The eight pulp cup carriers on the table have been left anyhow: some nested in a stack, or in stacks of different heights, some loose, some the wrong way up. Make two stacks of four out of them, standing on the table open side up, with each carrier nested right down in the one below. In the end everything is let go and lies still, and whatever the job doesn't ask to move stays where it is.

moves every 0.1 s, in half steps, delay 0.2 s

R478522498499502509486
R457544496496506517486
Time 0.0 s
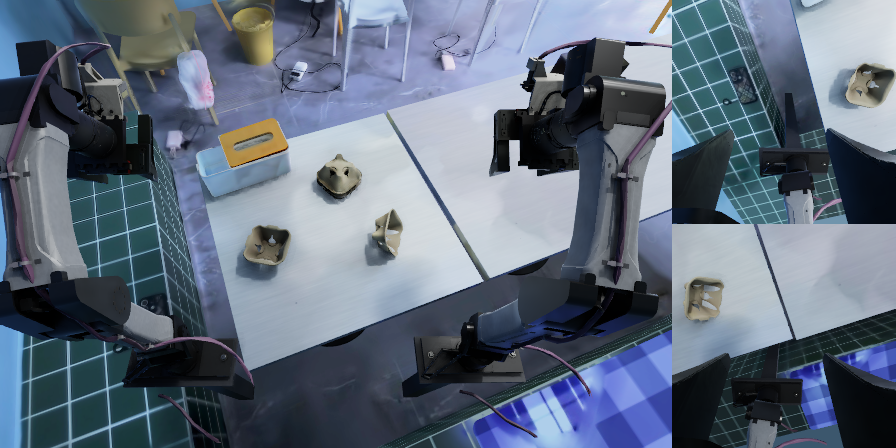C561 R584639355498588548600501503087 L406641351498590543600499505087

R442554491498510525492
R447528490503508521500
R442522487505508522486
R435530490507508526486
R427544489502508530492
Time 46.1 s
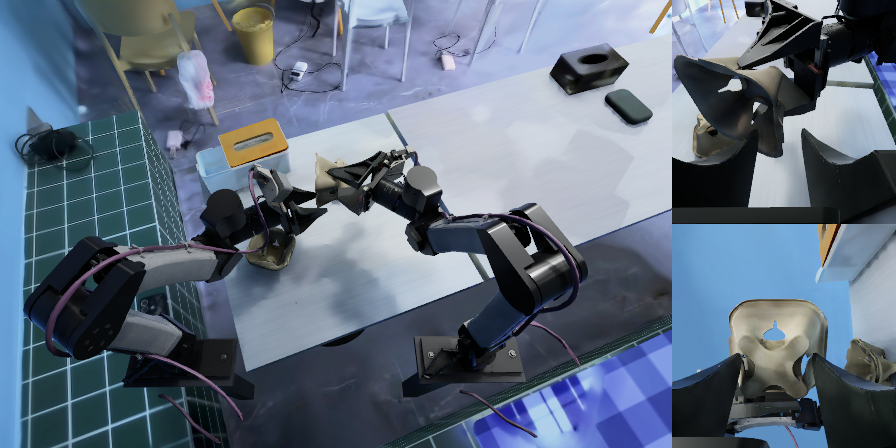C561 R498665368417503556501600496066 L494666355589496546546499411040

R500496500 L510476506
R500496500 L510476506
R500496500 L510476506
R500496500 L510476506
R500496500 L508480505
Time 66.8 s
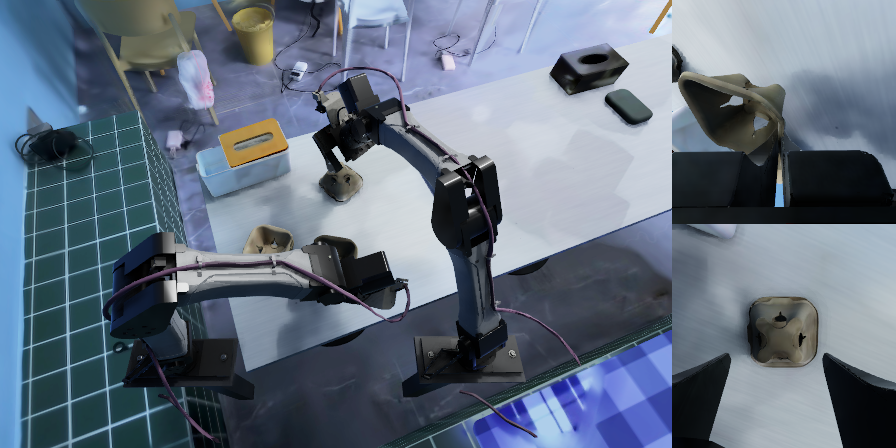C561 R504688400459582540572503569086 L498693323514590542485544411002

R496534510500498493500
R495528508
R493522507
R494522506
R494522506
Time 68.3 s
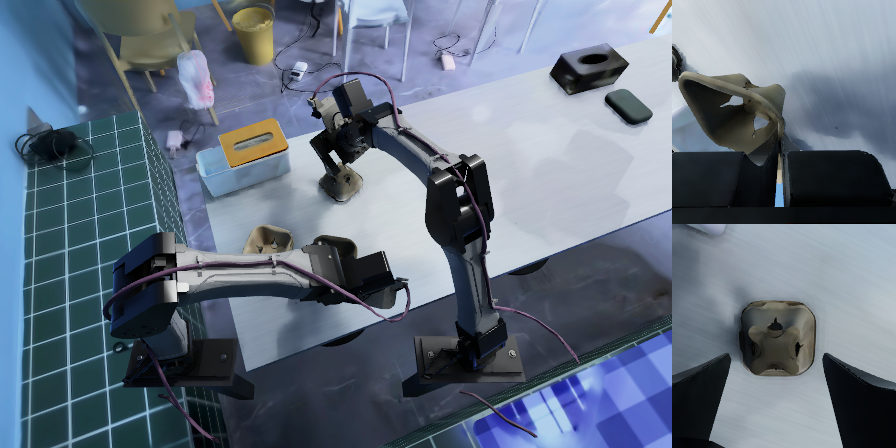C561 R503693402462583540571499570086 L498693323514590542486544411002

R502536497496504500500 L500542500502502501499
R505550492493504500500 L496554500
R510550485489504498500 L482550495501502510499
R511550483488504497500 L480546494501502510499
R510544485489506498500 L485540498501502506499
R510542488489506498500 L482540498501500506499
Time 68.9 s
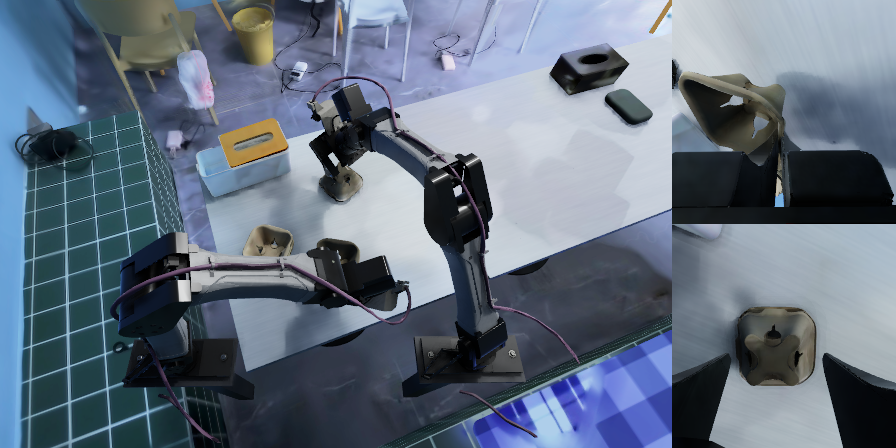C561 R502697403461582541571499570086 L500699323516589542486544411002

R511542486489506498500 L481538497502500508499
R511540486489506498500 L482536498502500508499
R511538486491506499500 L482534498501502506499
R511536486491504499500 L482534498
R512536484491504499500 L481532497501500506499
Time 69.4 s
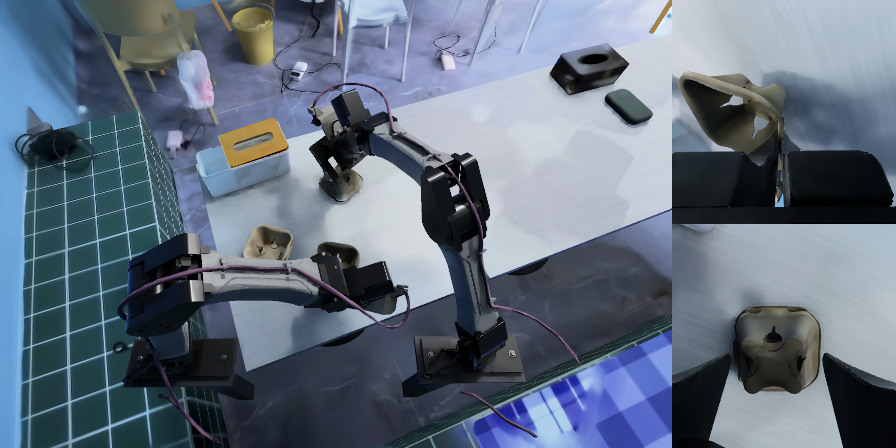C561 R502700403461583540572500569086 L500703323515589543486545412002

R511530486491504499500 L481528497500500507499
R511526486491504499500 L481522497500500507499
R510522488491504499500 L483518496
R512522489491504499500 L483516496
R512522489492504497500 L483516496
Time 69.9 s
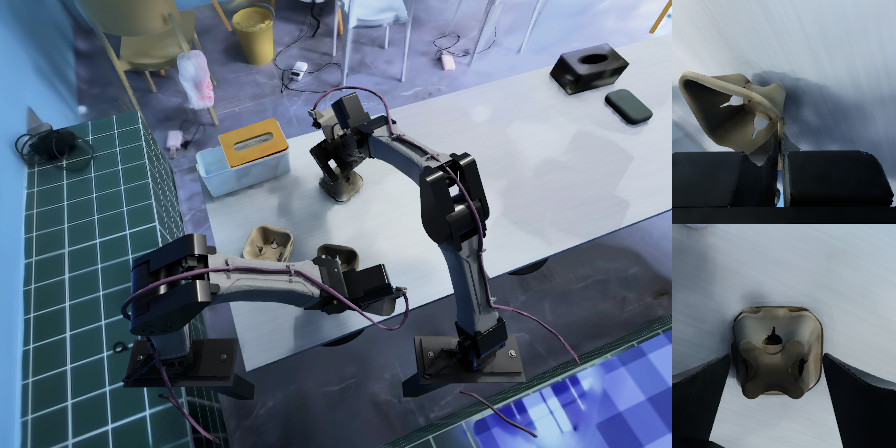C561 R502702403462583540572500569086 L500706323515589543486545412002

R512520489492504497500 L483516496
R510518488494504498500 L487512499
R508512491494502498500 L493508500
R505506496 L497504501
hold
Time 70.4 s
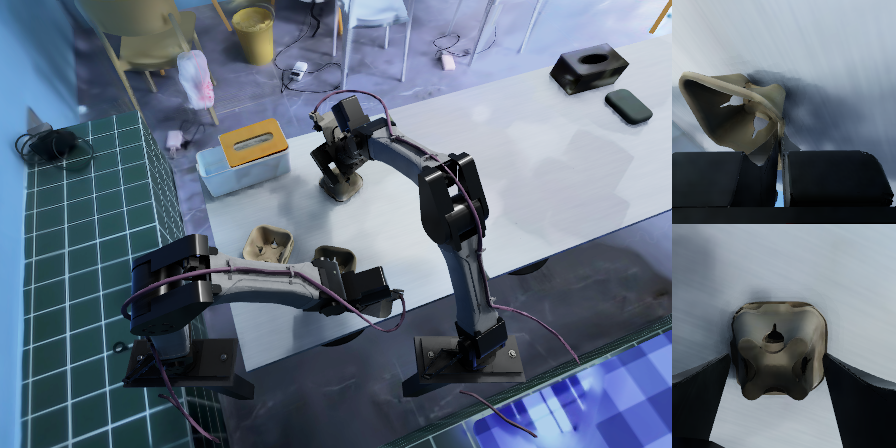C561 R503705401463585538573501568086 L498707323513589543485545412002

R499496502
R499496502
R499496502
R497496501
R497496501
R499496502
R498496503
R498496503
R498496503
R498496503
R498496503502500501463 L500500500500500500515
R498496503502500501463 L500500500500500500515
R499496502502500501479 L500500500500500500512
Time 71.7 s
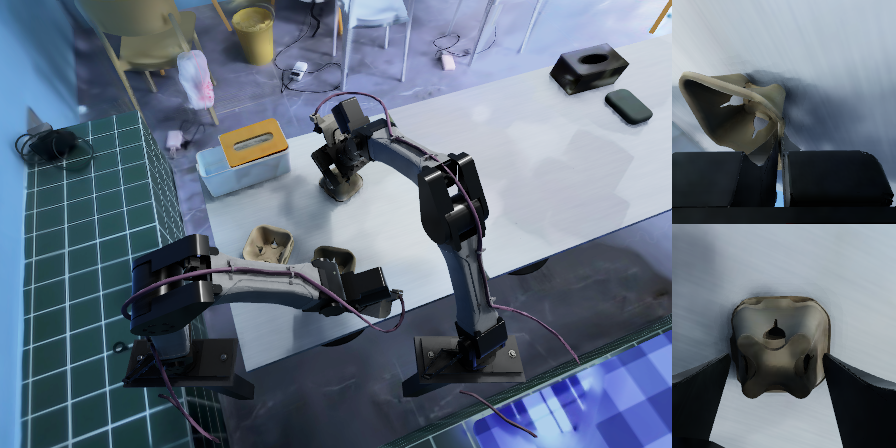C561 R503705401463585537573502568071 L498708323513589543485545412004

R499498502502500501482
R499498502502500501482
R497498501502500501482
R498486503 L496478488
R497474505 L492456479
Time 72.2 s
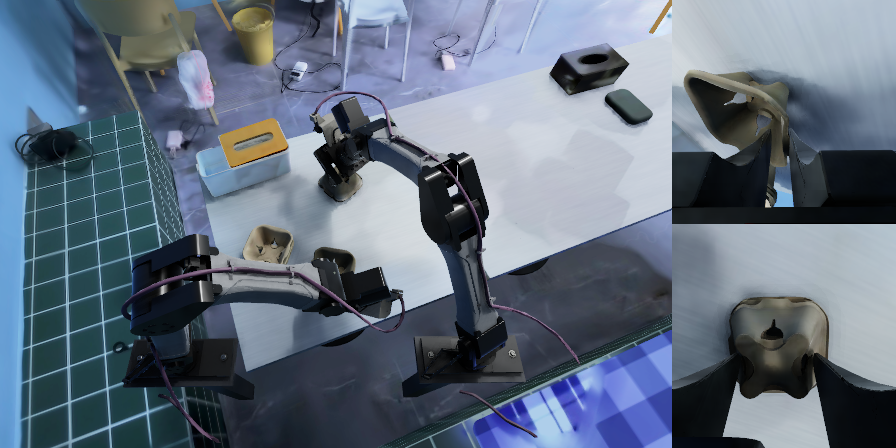C561 R503705401463585538573502568068 L498708323513589543485545412016

R496448507 L493426474501500498511
R496430507 L507396481503498488511
R497422498498504511490 L519382500503494466515
R496420491494508520490 L519386515502492452510
R497430475488512533490 L505406522498492447509
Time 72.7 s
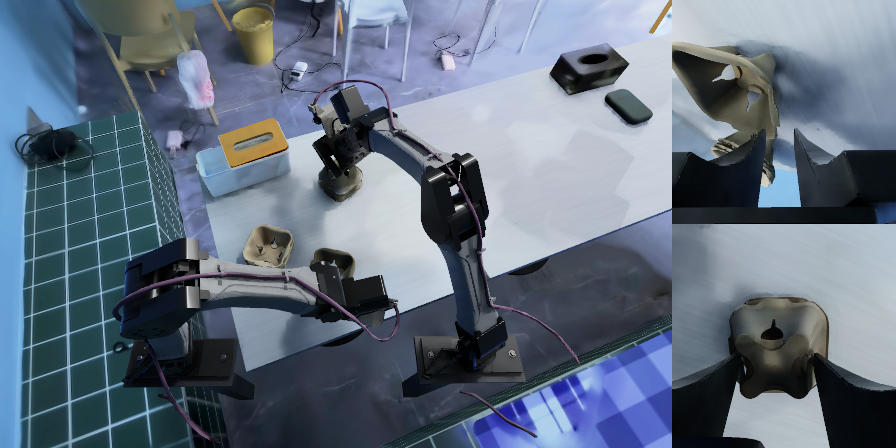C561 R503697402463585538573502568068 L493702319507591542479542412028

R499422471487518542490 L492430523496494447500
R503418462488520549490 L479454522493496455500
R503424454484520551490 L480462520492500457500
R500438448481518552490 L483464520491502454500
R500448445478518550490 L484464518491502454500
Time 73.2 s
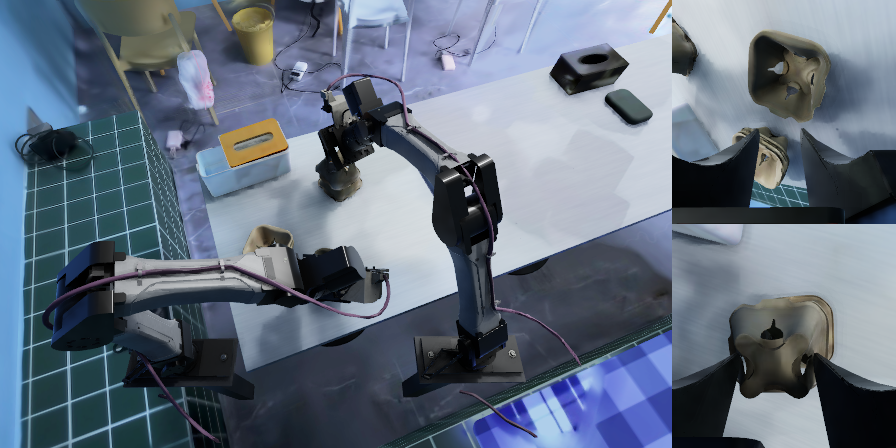C561 R503689398449578536577523559068 L493687324536582545501547412038

R501450443476518549490 L486464515491504454505
R501448443478516550490 L489464514491506454505
R502444444478516550490 L487464513492506452505
R503444443477516551490 L488464511491506451500
R503446443475516550490 L489464510491508451500
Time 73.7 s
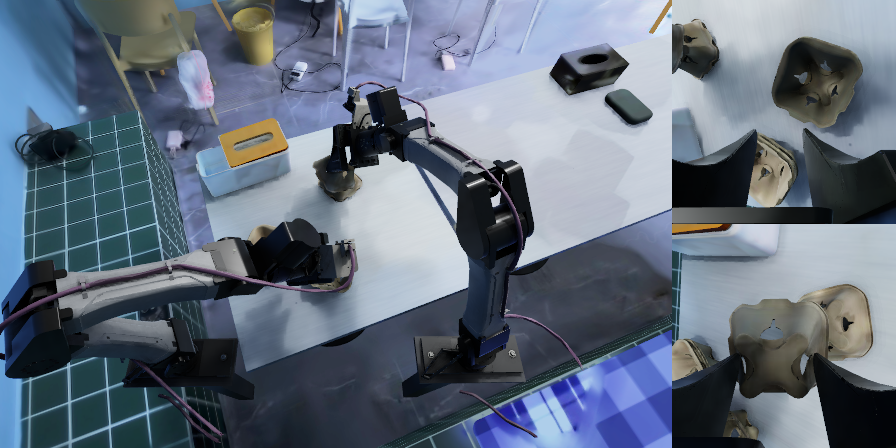C561 R502684391432563537573551546068 L489682331557568546519543412044

R504450441473516549490 L491464511491508451500
R506452442473516549490 L493464507492508452500
R506452442473516549490 L492464505492508450500
R509454442472516548490 L492464505490508449500
R509456442470516547490 L491464504489508450500
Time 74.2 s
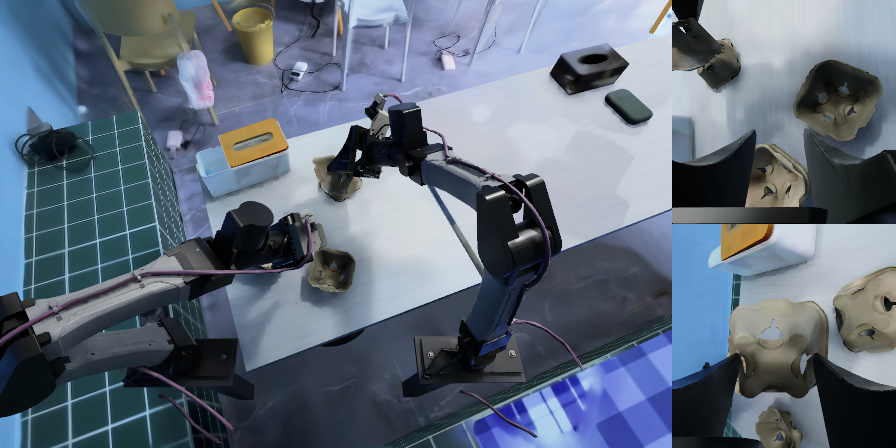C561 R502678385421545540559574533068 L486678337573550547532536412045

R509460444470516547490 L494464501489510450500
R510462447470518547490 L494464501489510450500
R510464447468518546490 L493464500489510450500
R509466449468518546490 L493468500486510451500
R505466451468518546490 L496472502485512453500
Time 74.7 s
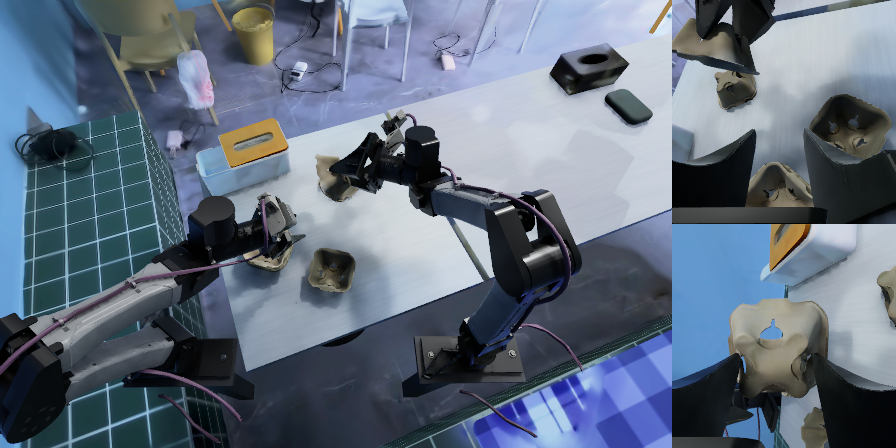C561 R502671377414524546536591520068 L482672344584524549544524413045

R505468456469518544490 L498482503481512455500
R483472460470518540490 L512486510481512459500
R463474465474518538490 L525488516480510464500
R472480477479514525490 L537496516481508478500
R493494493484514514490 L542498515483506489500
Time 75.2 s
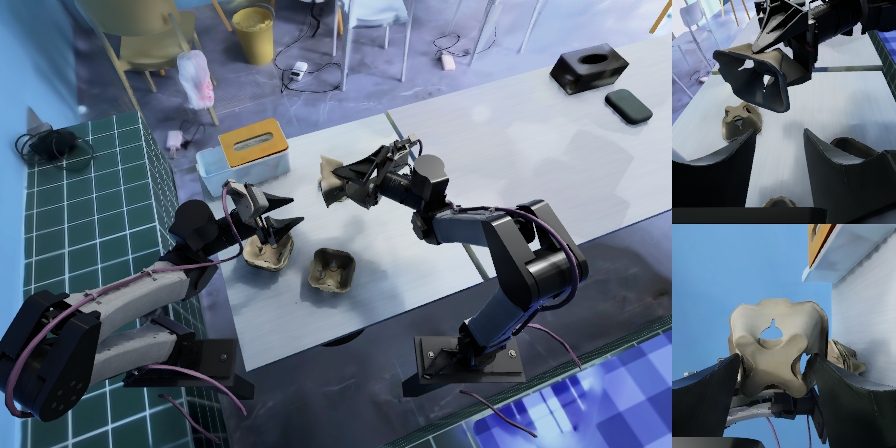C561 R499665368414503551507600505068 L483664351588494548548508413045

R510504504490512505490 L533480512494504491500
R507504500493508503490 L535460520504502490494
R505504496497506501490 L533458523505500492494
R505504496 L534462524504500493500
R503500495 L523464520504500493500
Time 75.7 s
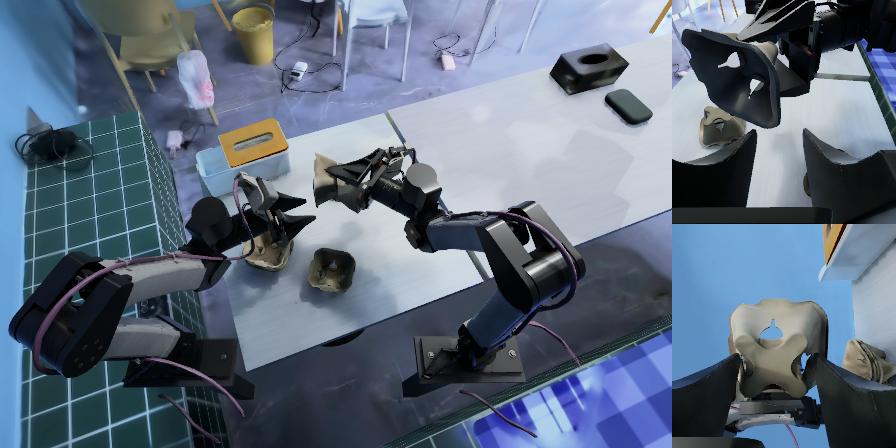C561 R498664368416502555501600498068 L488668352589496546546499411041

R503494495 L520464517506500494500
R500492496 L520464517506500494500
R500490496 L523462517506500494500
R499492497 L523464517506500494500
R501496498 L523466517506500494500
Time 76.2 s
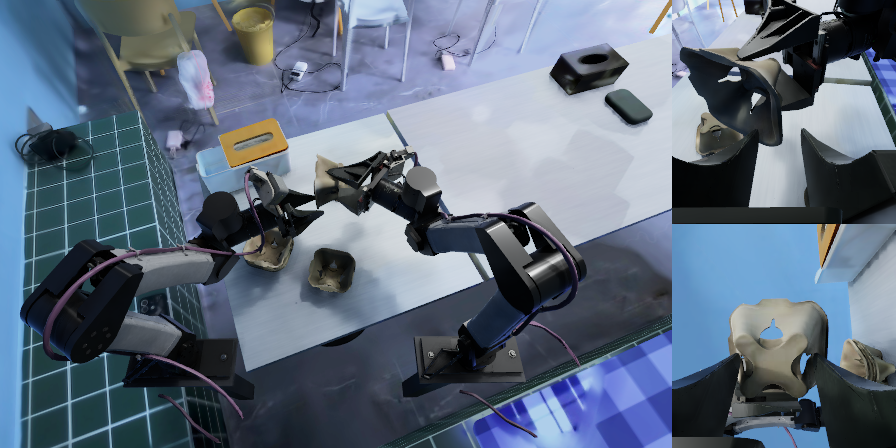C561 R498665368418503557501600497068 L493667355589496546546498411040

L523468517506500494500
L517466514506500494500
L511464512506500494500
L508462510506500494500
L506464509506502494500
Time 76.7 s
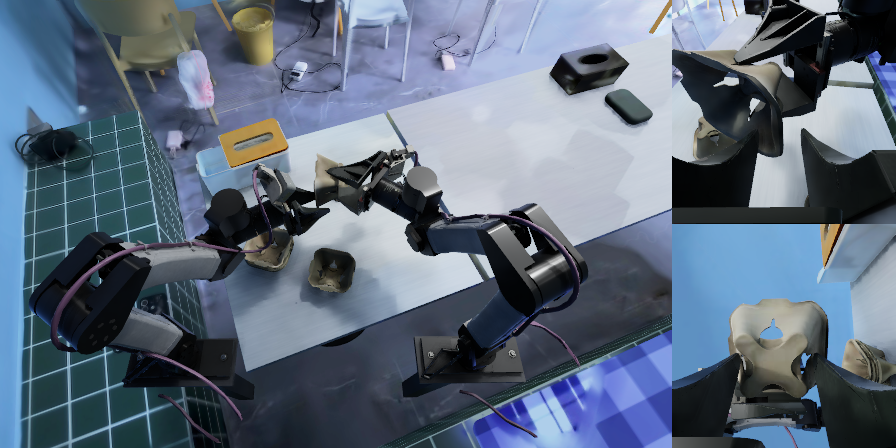C561 R498664368418502557501600498068 L495668356588497546546498411040

L507466507506502494500
L507466507506502494500
L505474503505502496500
L503484499
L501490498
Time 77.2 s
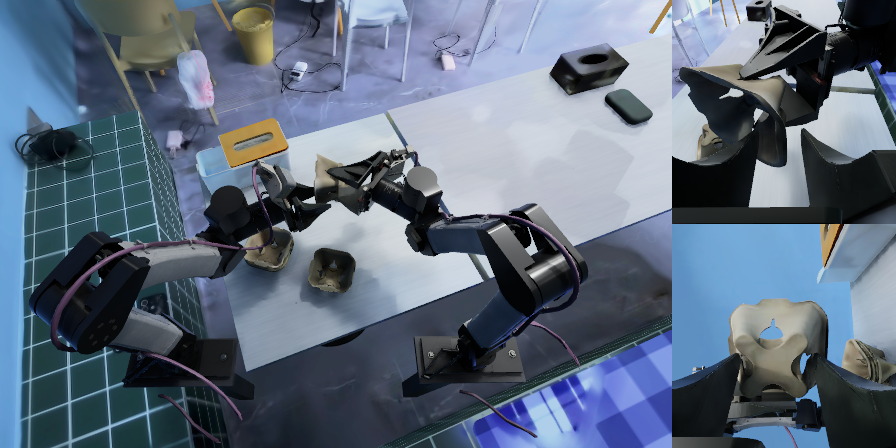C561 R498664368418502557501600497068 L496664357588494547547499412040

L501492498
L501492498
L501494498
L499494497
L499494497
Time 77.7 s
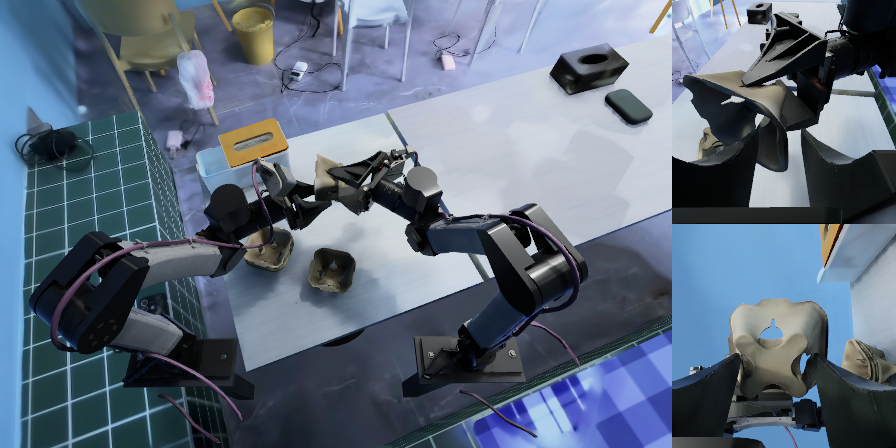C561 R498664368418502557501600497068 L496664357588494547547499412040

L499496497
hold
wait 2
L500500500500500500461
L500500500500500500461
L500500500500500500482
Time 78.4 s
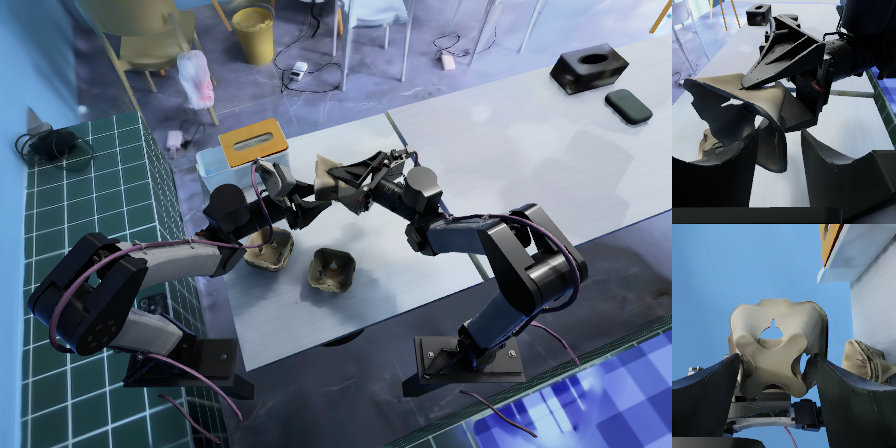C561 R498664368418502557501600498068 L496663357588493546546499411019

hold
hold
hold
R499500502500500500520
R499500502499500502520
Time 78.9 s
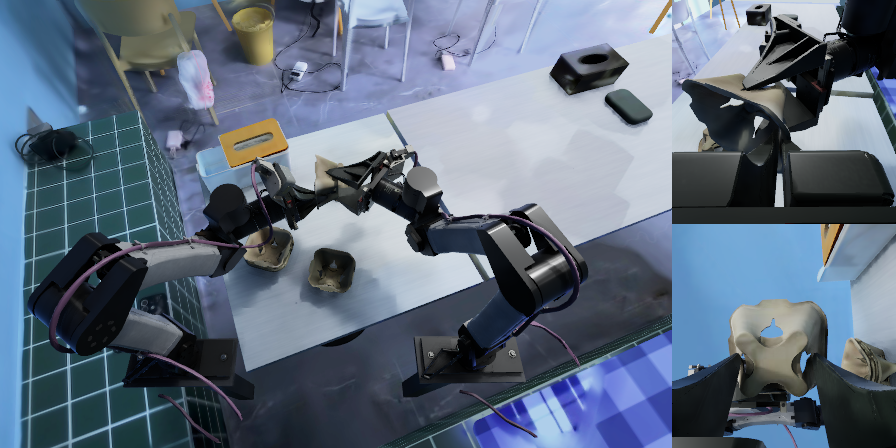C561 R498664367417502556501600498068 L496663357588493546546499411002

R499500502499500502516
hold
hold
hold
R525502502 L479504496501500506499
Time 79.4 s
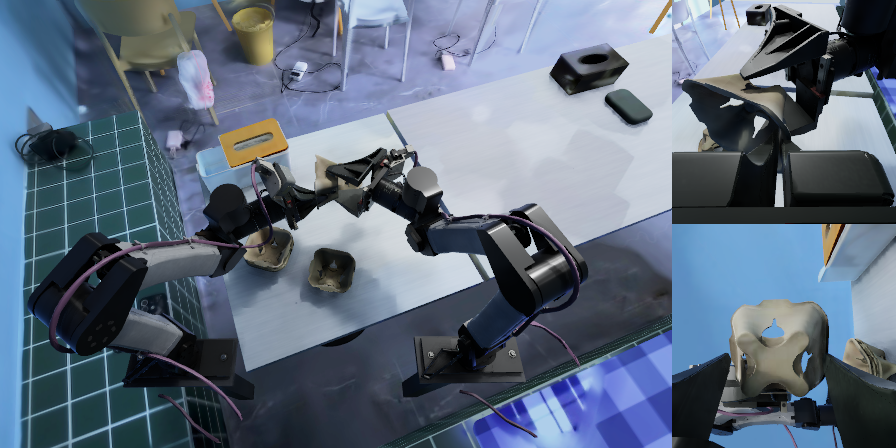C561 R498664367417502556501600498086 L496663357588493546546499411002

R550502503498500499500 L458506492502500511499
R556506509504494486500 L465516477503504525499
R547504511512486474500 L478532467504504538499
R521500511520478465500 L498538463507506545499
R501488517531472463500 L507524471516506546499
R492480521538470463500 L511510479520504546499
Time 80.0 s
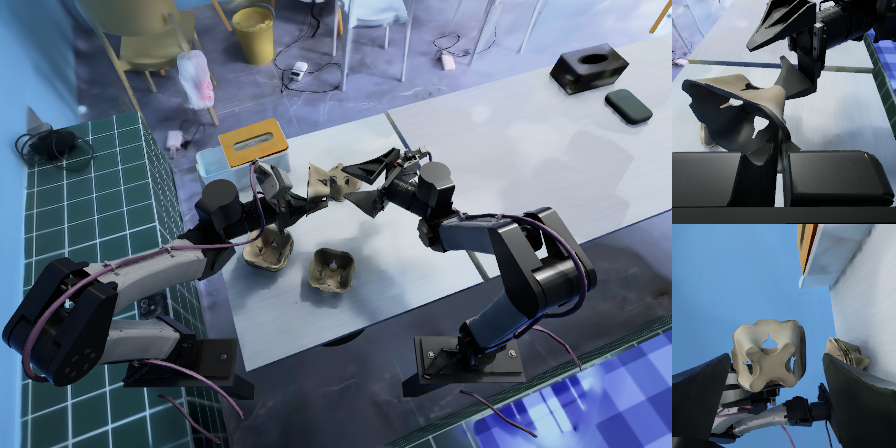C561 R507670371419513557510599491086 L491667352589509544544501410002

R491484525542470460500 L507508485523502546499
R492496531539472458500 L505510489523500546499
R493508533537472457500 L505514492522498547499
R493516536534474458500 L505516492519498548499
R494518539534474458500 L504516493519498548499
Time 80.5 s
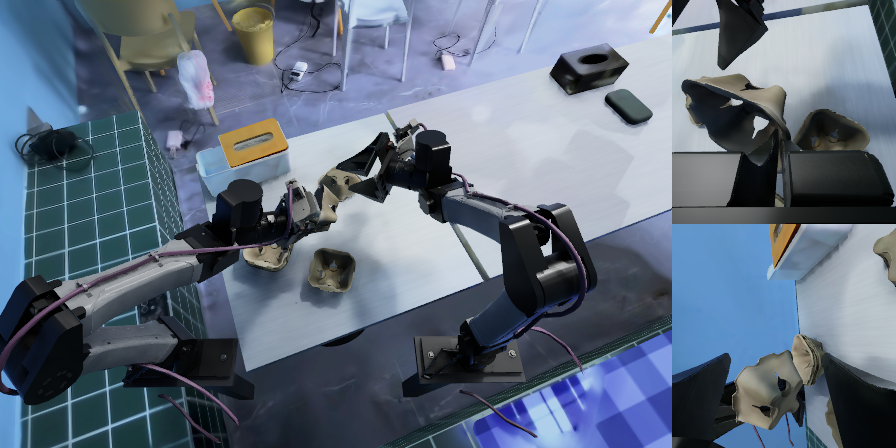C561 R506671376417532545539592507086 L494674342584540537532518407002

R493516541534474458500 L504522493518496550499
R492516542534474458500 L503532492514496552499
R494518546535476456500 L501536491513496554499
R491520544534474455500 L502534494514496552499
R488522545534474455500 L503532492514496552499
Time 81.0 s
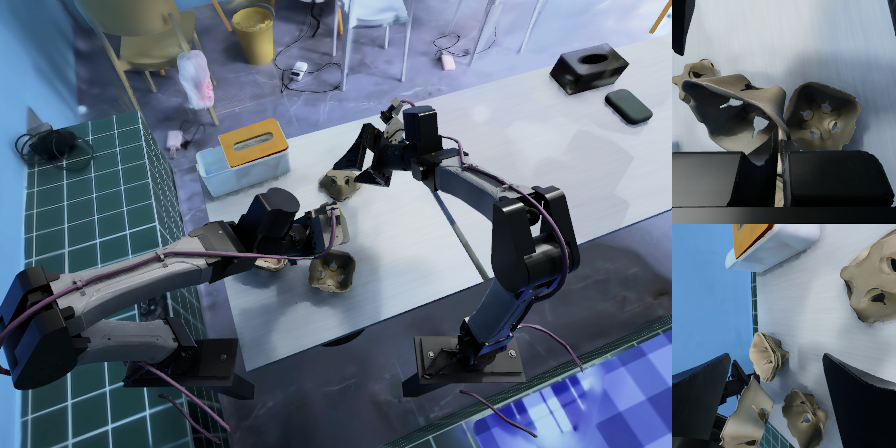C561 R507675382422550538560576524086 L496678334569563535518532407002

R490522546532476454500 L503532492514496552499
R491524547531476456500 L503532492514496552499
R491526547529476455500 L504532490514496552499
R491528547529476455500 L502532489514496552499
R493530545527478453500 L503532488514496549499
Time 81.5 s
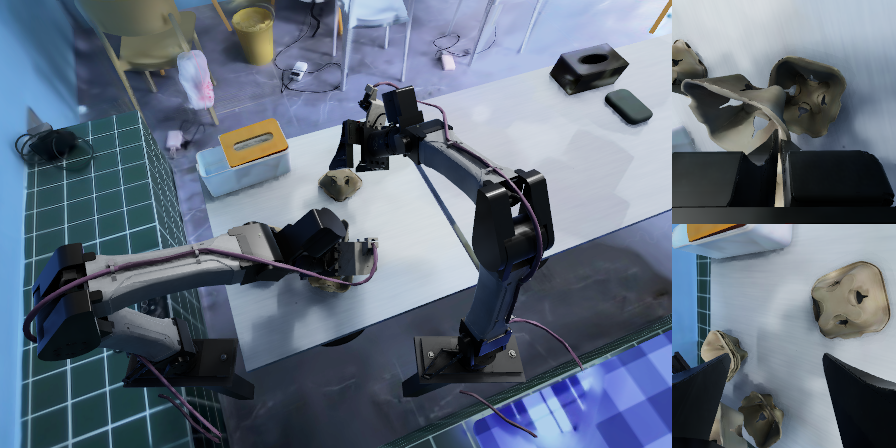C561 R506678388432564535573555540086 L497683328548580535503539408002

R494530546527478453500 L506530487514496549499
R495532544526478452500 L507530485514496549499
R497534546525478454500 L505524496513494532499
R497536546523478453500 L500516507511492516499
R497528534517484466500 L494508513507490507499
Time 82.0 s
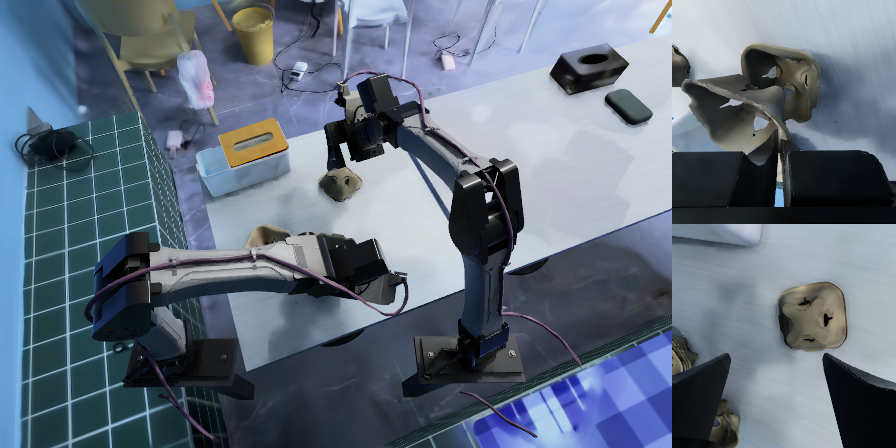C561 R504684396450578537578524557086 L499689321518591538483541410002

R498530525513488475500 L497506512507492504499
R499530516509492482500 L496510510506492506499
R499530513507492485500 L495512508506494506499
R492530512505492489500 L496510507504496505499
R492528509504492490500 L495508504
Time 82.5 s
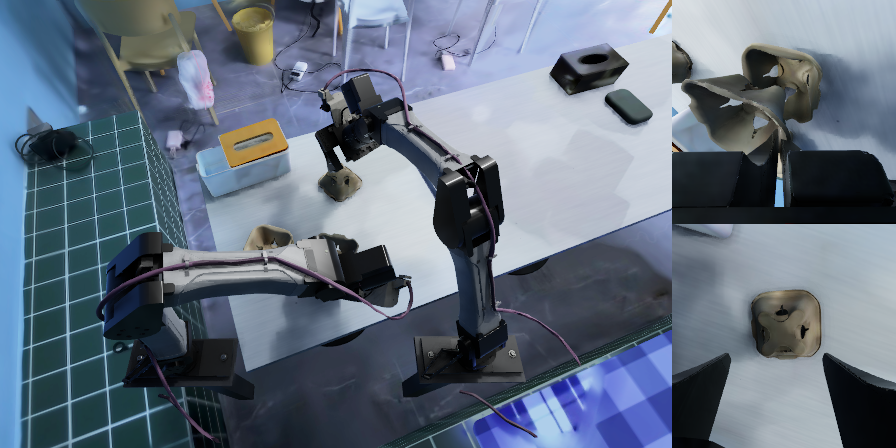C561 R505689400460583539577507564086 L499688323516590541485543411002

R490528508503494492500 L497504501
R490528508503494492500 L497504501
R491530506503494492500 L498506499
R491526504502494494500 L498504499
R490522501499494494500 L498504499
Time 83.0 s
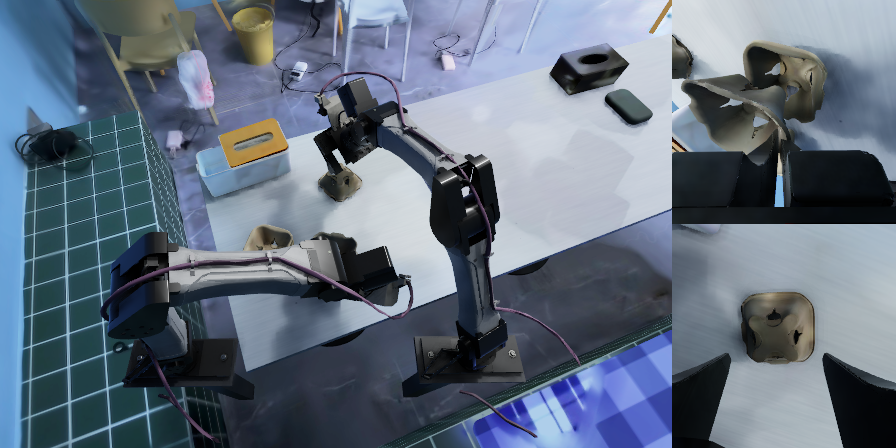C561 R505691401462583541576502565086 L499689323515589542485544412002

R492522497498496496500 L498504499
R492522497498496496500
R492518497 L498504499
R492518497 L498504499
R492516497 L498504499
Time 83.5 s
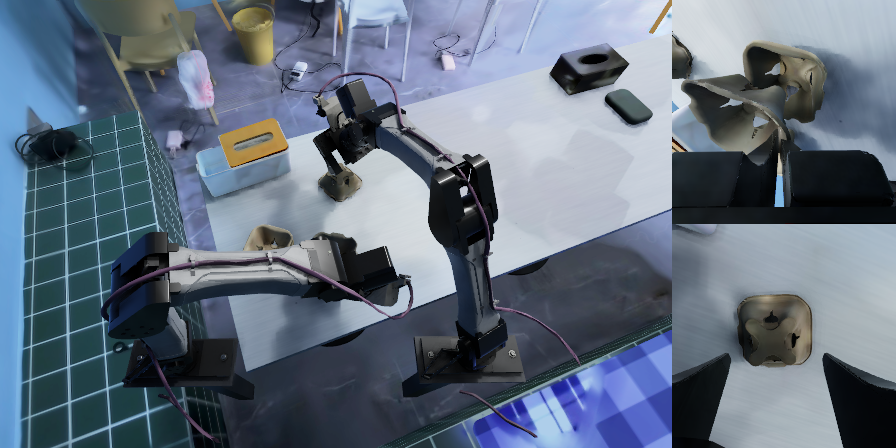C561 R505692402463583541575500566086 L499689323514589542485544412002

R496508500
L498504499
R498494503 L498504499
R498494503
R499496502
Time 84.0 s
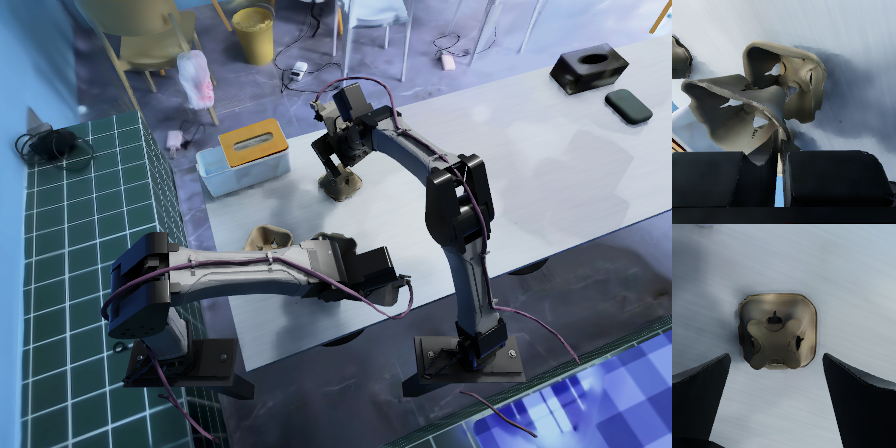C561 R504695401464584540574500567086 L499689323514589542485544412002

hold
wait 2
R498520499 L499522497498500503499
R498536499502498501500 L499540497497500508499
R499550494 L496550495498500511499
R506550483495498497500 L496534495497500508499
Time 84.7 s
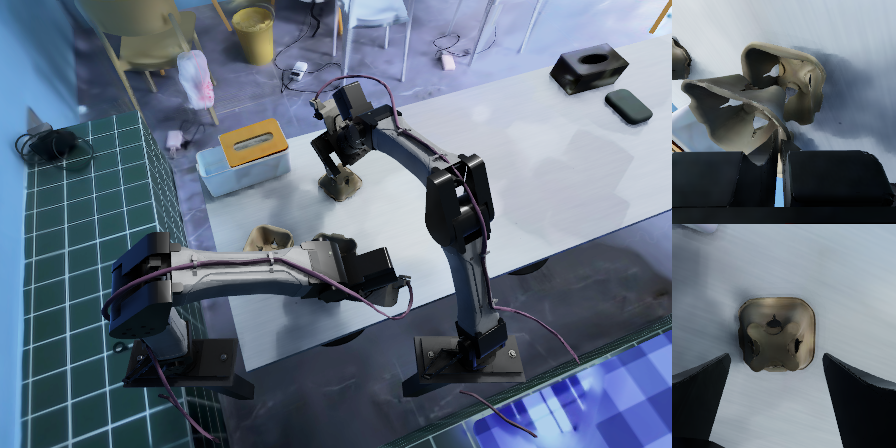C561 R503694403462583542574500567086 L499691323514590542485544411002

R504544486 L499524494
R503540488 L502518497499500502499
R503540488 L500522496
R504542486 L499522494500498504499
R504540486497498498500 L499520494
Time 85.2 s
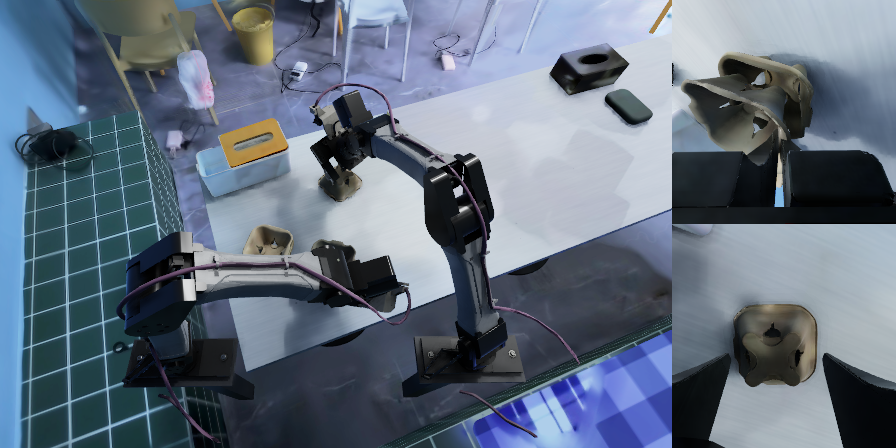C561 R503700403462582543574499568086 L498698323510591541483542411002

R504540486 L500518496
R505538484 L499516497501498503499
R504534486 L499514497
R504530486 L499508497
R504528486495498497500
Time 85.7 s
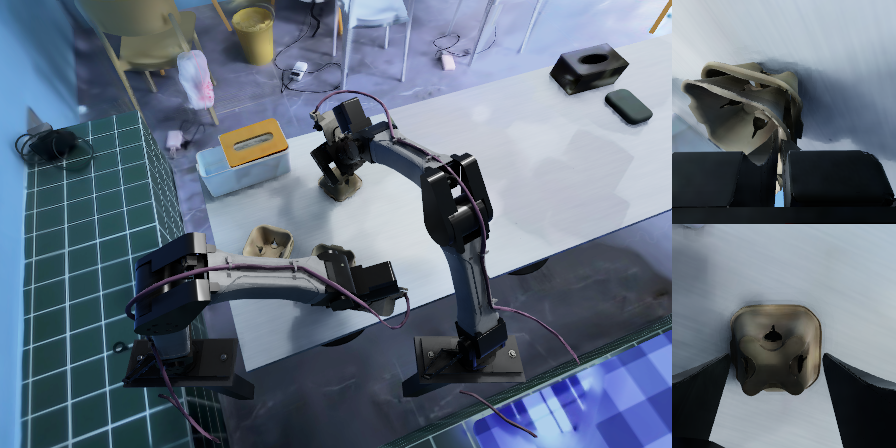C561 R503703403461581543573499568086 L498703322507591540481541411002

R506524487
R505522489
R505522489
R505520489
R505518489
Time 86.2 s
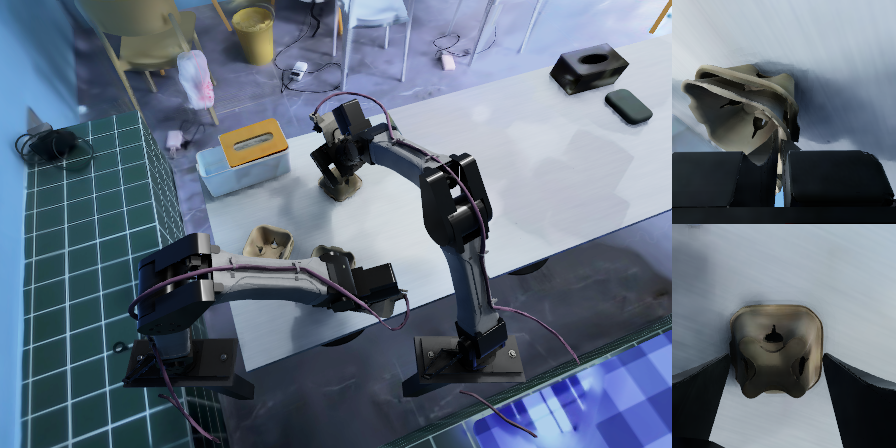C561 R503705402461582543573498568086 L498703322507591540481541411002

R503510492
R499504497
hold
hold
hold
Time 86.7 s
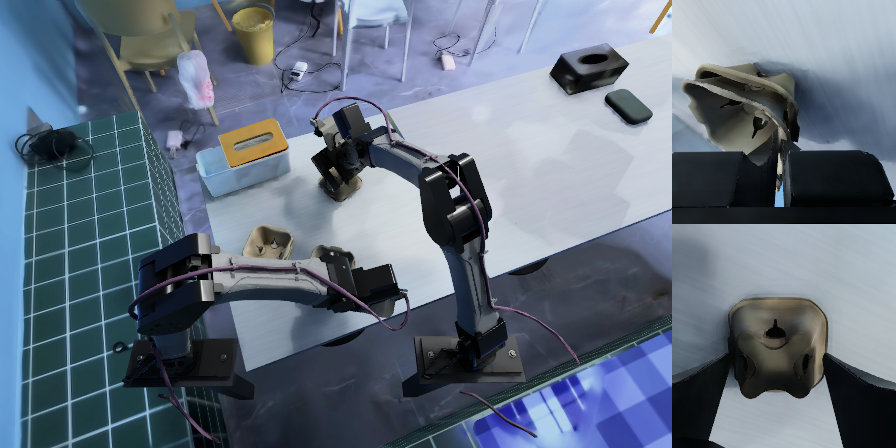C561 R503707401462583541573499569086 L498703322507591541482541411002

hold
R500500500500500500463 L500500500500500500515
R502500501500500500463 L500500500500500500515
R500498500500500500479 L500500500500500500512
R500500500500500500482
R500500500500500500482
R500500500500500500482
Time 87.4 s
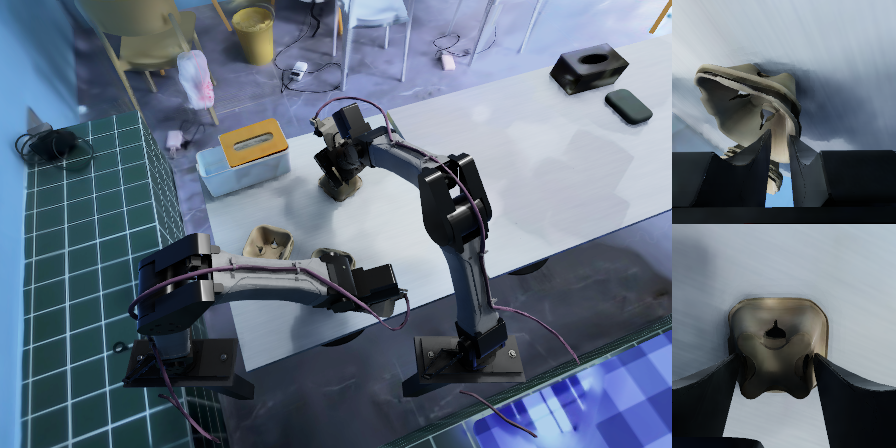C561 R503707401462583541573499569068 L498703322507591541482541411016

R498486503 L499476490
R496474507 L497452479
R495446508 L499422476499500497512
R491420513 L514394483501498487512
R489400510503504514490 L519386503503496466515
R490392501500508526490 L514396516501496453509
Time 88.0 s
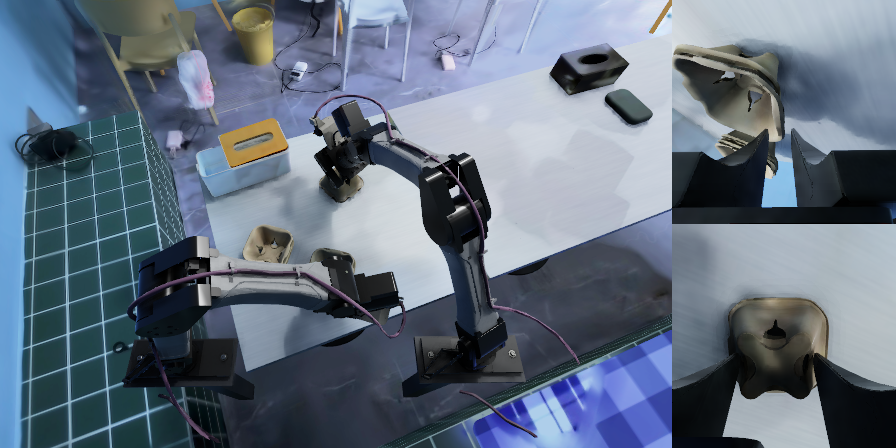C561 R504705400464585539573499569068 L494700318499592539478538410024

R493402486492514538490 L501418524500496448508
R492394476492518550490 L486442526495496452500
R498392473491520556490 L475462524492498457500
R504404467486522555490 L479470522492500457500
R503418462482520555490 L480472520493502455500
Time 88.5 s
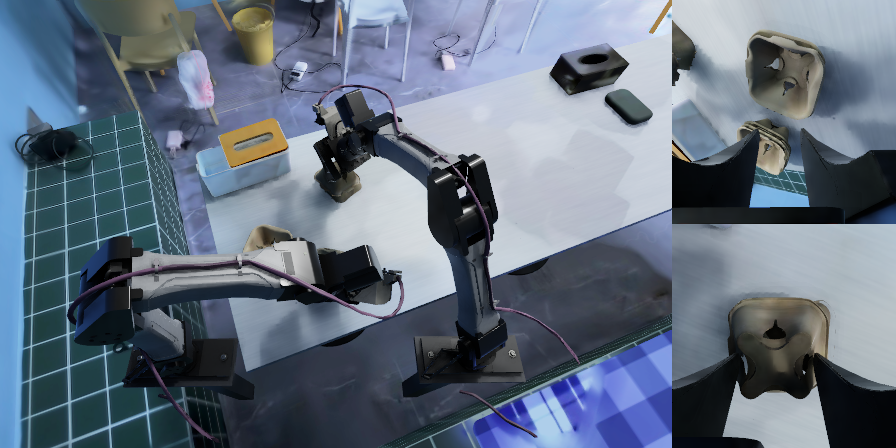C561 R502695397453580537576515564068 L495684323528586542497545411039

R499428457479520555490 L481472519493504455500
R499426454479520555490 L481472519493506455505
R500422455479520555490 L482472517493506455505
R502420456479518555490 L484472514493508455505
R504420457479518555490 L487474513493508455500
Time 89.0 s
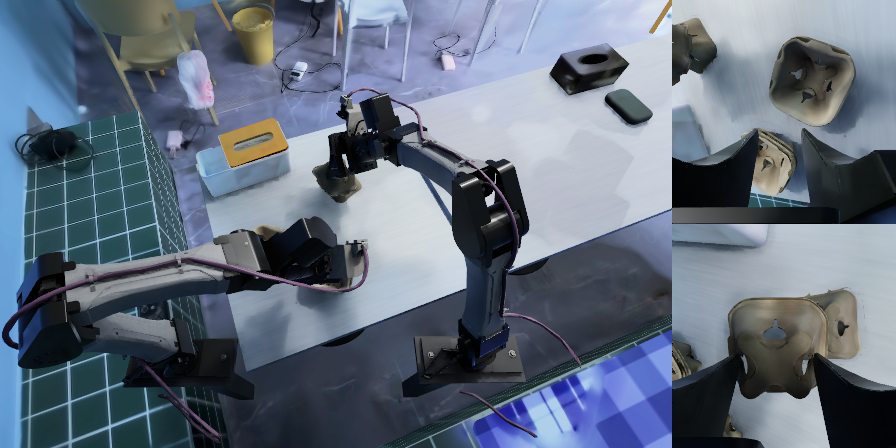C561 R502690392438569537576540552068 L491680329549575544514543411042

R505424456477518554490 L488472511494508454500
R504426453474518555490 L488472511494508454500
R505426451474518555490 L489472510494510454500
R507428452474518555490 L489472510494510451500
R509430453474516552490 L491474506494510451500
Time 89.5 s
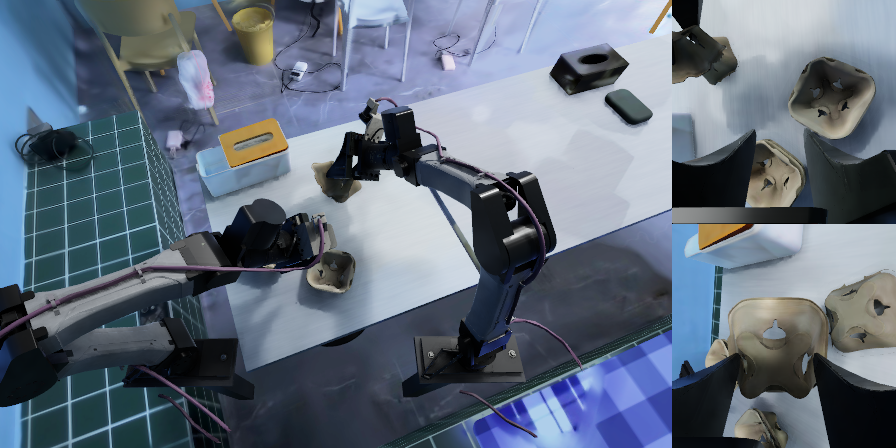C561 R502683385424551540564567537068 L487676336569557545529536411045

R510432454472516551490 L491474504491510451500
R512434455472516551490 L492474502491510451500
R512436455472516551490 L492472502491510451500
R511438457472518551490 L492474502491510451500
R511440457472518551490 L492474502490510453500
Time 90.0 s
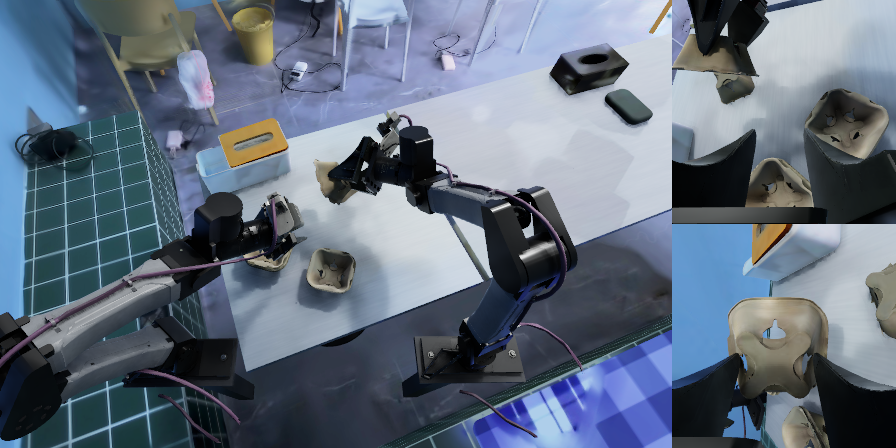C561 R502676378416530545543587522068 L484671343582531548541525412045

R509442460470518550490 L492480505487510454500
R507444464470518550490 L496488507484510454500
R484448469473518547490 L510496511483510460500
R464452470473516542490 L524500518479510465500
R474462486480514528490 L538504519482508479500
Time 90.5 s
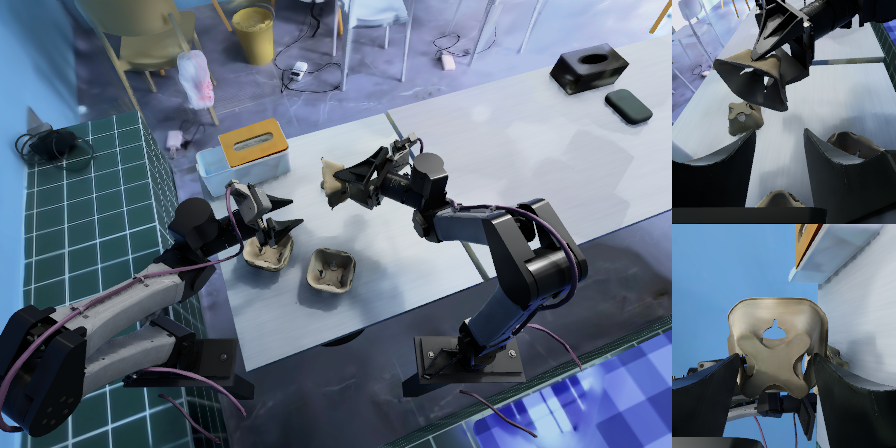C561 R502669370415510551516598507068 L482664348587500549548512413045

R494472501486512517490 L542506520485506490500
R508478510494512510490 L529488514494504494500
R507480507497508508490 L531466522504502493494
R507482504500506504490 L532462525506500494494
R504482500 L534468524507500497500
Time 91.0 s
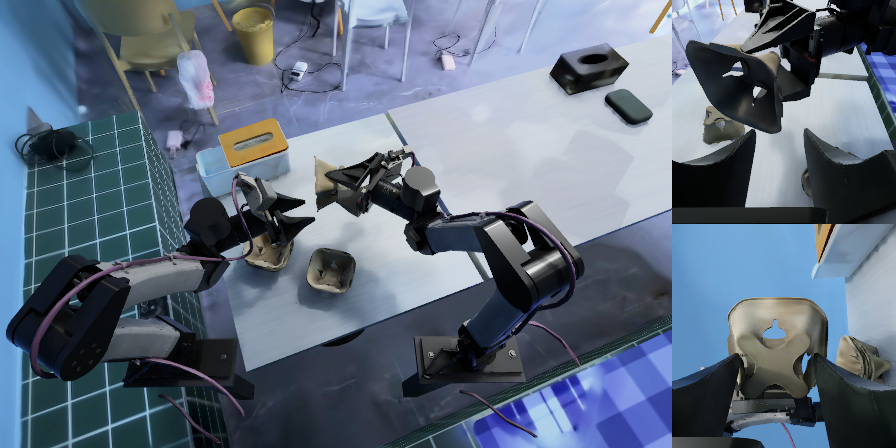C561 R498666367416504555503600497068 L488667351589496546546497411043

R506484499 L522470521507498497500
R504484498 L519472519507498497500
R501486498 L519474519507498497500
R501492498 L520474520507500497500
L520472520507500497500
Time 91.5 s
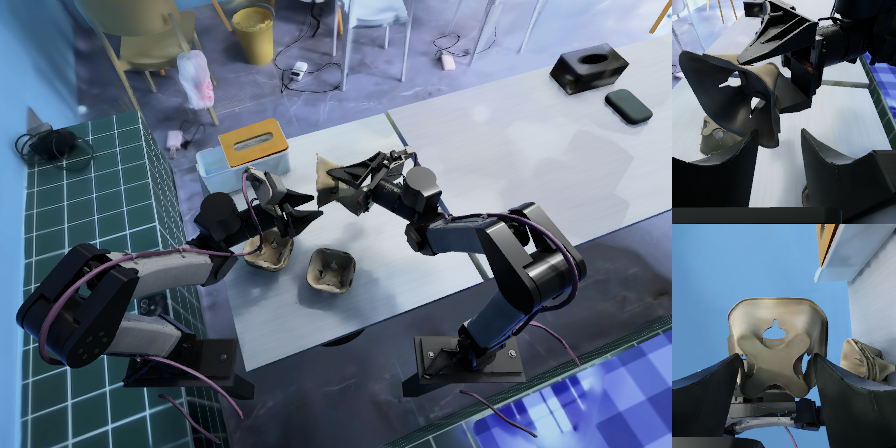C561 R498665368418503556502600497068 L492667353589496546546497411040

L520470520507500497500
L521468518509500496500
L516472515507500497500
L511474512507500497500
L507472512508500498500
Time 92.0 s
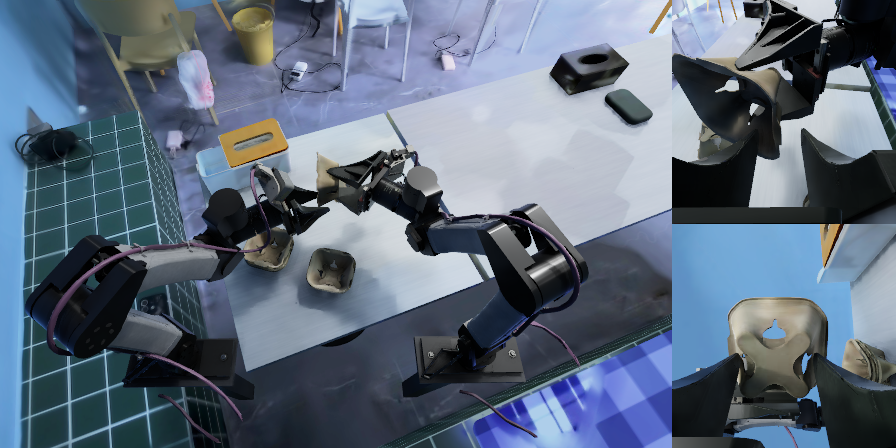C561 R498664368418502557501600497068 L495666355589496546546497411040

L507474512508500498500
L508474510508502498500
L506474509507502497500
L505480508506502499500
L502492504
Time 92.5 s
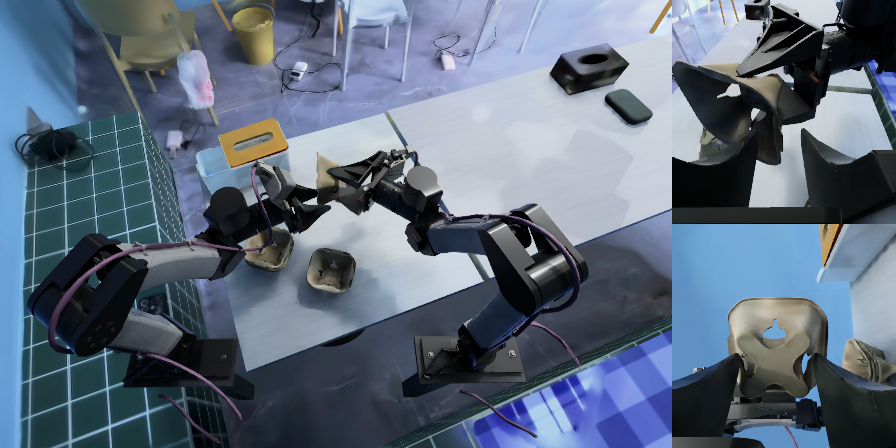C561 R498664368418503557501600497068 L496664356588494546546498411040

hold
hold
hold
hold
L501500498500500500461
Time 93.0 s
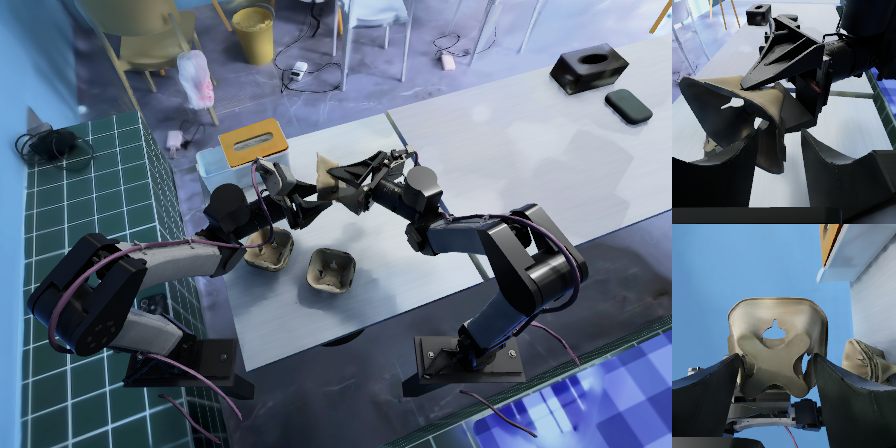C561 R498664368418503557501600497068 L496663357588493546546499411040

L501500498500500500461
L500500500500500500482
hold
hold
hold
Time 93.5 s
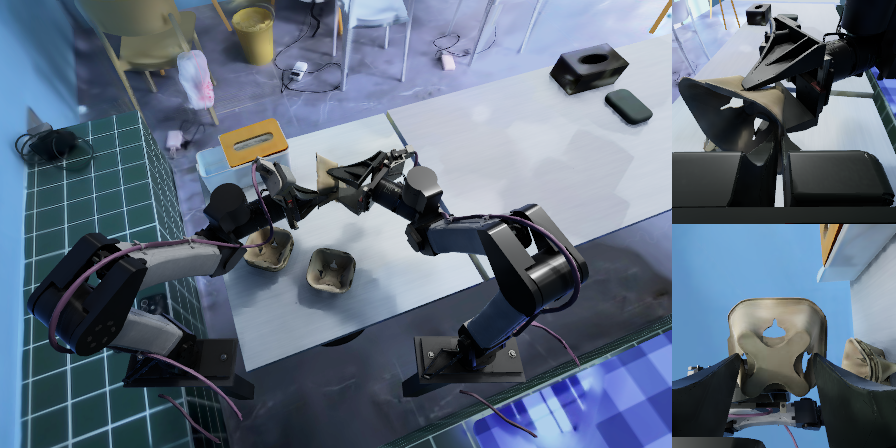C561 R498664367417503556501600497068 L496663357588493546546499411002

R499500502500500500520
R499500502500500500520
R499500502500500500516
hold
hold
hold
